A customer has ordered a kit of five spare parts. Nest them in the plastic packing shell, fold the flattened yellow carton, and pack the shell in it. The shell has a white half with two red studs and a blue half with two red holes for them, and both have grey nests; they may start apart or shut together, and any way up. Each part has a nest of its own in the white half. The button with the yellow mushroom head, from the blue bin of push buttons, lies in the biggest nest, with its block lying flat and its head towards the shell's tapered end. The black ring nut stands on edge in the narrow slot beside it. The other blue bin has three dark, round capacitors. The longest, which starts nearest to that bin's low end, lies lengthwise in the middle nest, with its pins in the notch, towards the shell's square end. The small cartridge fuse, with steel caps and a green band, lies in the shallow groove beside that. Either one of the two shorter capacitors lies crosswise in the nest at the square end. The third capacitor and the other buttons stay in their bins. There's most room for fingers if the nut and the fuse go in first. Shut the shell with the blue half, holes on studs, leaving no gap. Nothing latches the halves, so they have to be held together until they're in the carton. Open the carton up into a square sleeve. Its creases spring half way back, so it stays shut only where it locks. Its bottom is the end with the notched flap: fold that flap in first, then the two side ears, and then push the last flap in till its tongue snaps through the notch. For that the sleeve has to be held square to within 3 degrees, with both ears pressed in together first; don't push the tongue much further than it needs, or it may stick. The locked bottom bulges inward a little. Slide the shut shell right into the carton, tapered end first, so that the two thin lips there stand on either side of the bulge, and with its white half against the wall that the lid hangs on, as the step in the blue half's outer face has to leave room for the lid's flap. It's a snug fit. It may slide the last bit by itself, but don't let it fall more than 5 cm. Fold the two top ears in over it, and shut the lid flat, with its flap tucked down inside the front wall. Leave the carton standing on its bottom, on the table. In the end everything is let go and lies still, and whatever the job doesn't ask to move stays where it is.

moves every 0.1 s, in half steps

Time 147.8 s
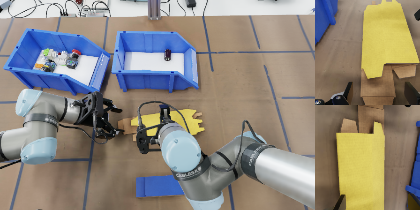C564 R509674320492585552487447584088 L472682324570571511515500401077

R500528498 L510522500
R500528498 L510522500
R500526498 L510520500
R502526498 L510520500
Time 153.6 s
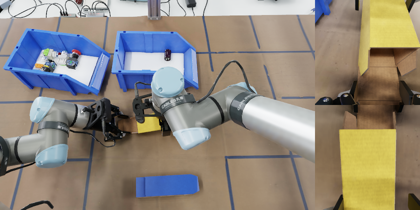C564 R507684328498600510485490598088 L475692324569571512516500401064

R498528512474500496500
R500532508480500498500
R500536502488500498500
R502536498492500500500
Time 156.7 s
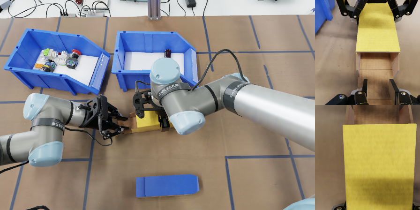C564 R507690330499600499485501599068 L474687324570571511516500401035

R500504500 L492488500500500500482
R500504500 L494490500
R500504500 L494490500
R500504498 L496492500
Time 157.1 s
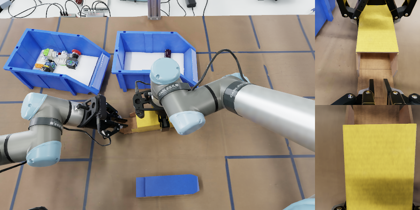C564 R507690330499600499485501599068 L473685324570571511516500401018

R500504498 L494492502
R500504498 L494492502
R500504500 L494492502
R500504500 L494492502
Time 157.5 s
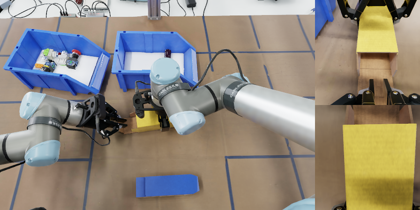C564 R507690330499600499485501599068 L473685324570571511516500401018

R500504498 L494492502
R500504498 L494492502
R500504498 L494492502
R500504498 L494492502
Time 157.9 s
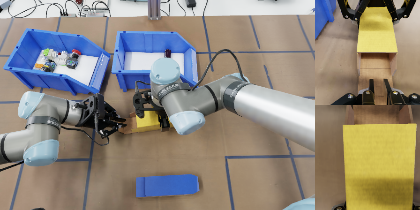C564 R507690330499600499485501599068 L472684324570571511516500401018

R500504498 L494492502
R500504498 L496492502
R500504498 L496494502
R500504498 L498496502
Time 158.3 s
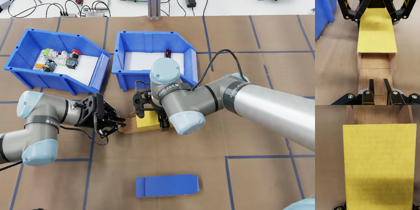C564 R507690330499600499485501599068 L472683324570571511516500401018

R500504498
R500504498
R500504498
R500504498
R500504498
R500504498
R500504498
R500504498
R500504498
R500504498
R500504498 L500496502
R500504498 L502480510
R500504498 L504456522500504500500
R500504498 L508424536
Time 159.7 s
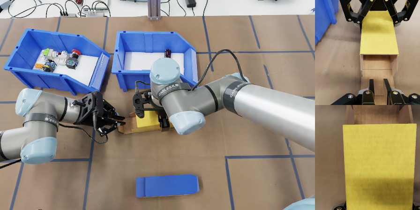C564 R507690330499600499485501599068 L472682325570571511516500401018

R500504498 L512388546500508500500
R500504498 L518354550500510500500
R500504498 L524320546500510500500
R500504498 L530290536500512500500
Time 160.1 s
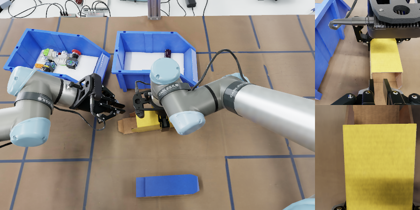C564 R507690330499600499485501599068 L474665331570571509512500401018

R500504498 L536264520500512500500
R500504498 L540248498500512500500
R500504498 L532302490500510500500
R500504498 L534300474500510500500
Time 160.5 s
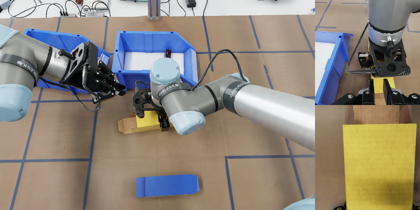C564 R507690330499600499485501599068 L477640333570571506508500400018

R500504498 L534304458500510500500
R500504498 L536300444500510500500
R500504498 L536308436500508500500
R500504498 L532334436500508500500
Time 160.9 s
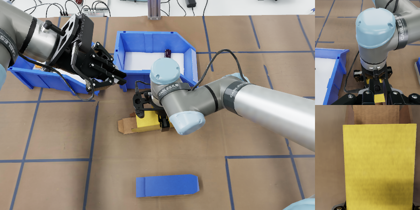C564 R507690330499600499485501599068 L482614327570571503504500400018

R500504498 L524374446
R500504498 L516418462
R500504498 L510452476
R500504498 L504476486
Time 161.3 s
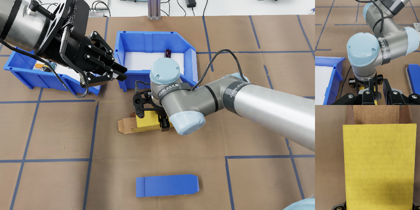C564 R507690330499600499485501599068 L484602322570571501502500400018

R500504498 L502488494
R500504498 L502496498
R500504498 L500500500
R500504498
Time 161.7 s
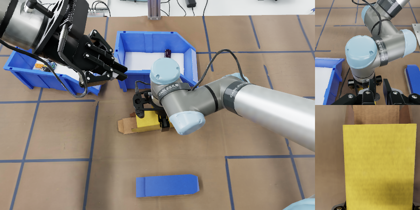C564 R507690330499600499485501599068 L484601321570571501502500400018

R500504498 L500504502
R500504498 L500504502
R500504498 L500504502
R500504498 L500504502
R500504498 L500504500
R500504498
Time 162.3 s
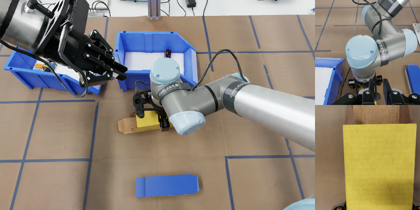C564 R507690330499600499485501599068 L484601322570571501502500400018

R500504498
R500504498
R500504498
R500504498
R500502498498498500490
R500494496498492502490
R502480490498482504490
R502464484498470508490
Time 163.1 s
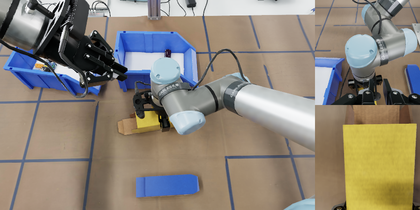C564 R507689329499600499481501598068 L484601321570571501502499400018

R502446480498458510490
R502430474498446514490
R502418468500436518490
R502408462500428520490
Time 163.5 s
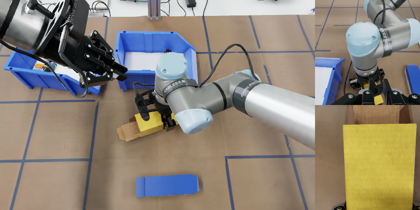C564 R507682326494600497461500592068 L484601321570571501502499400018

R502402458502422522490
R504396452504418524490
R504396448508414526490
R504396446510414526490
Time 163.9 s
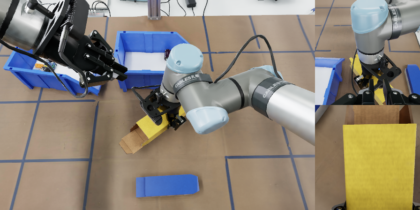C564 R507669321485599495433494574068 L484601321570571501502500400018

R504398446512416526490
R504404446514420526490
R502412448514426524490
R502420452514432522490
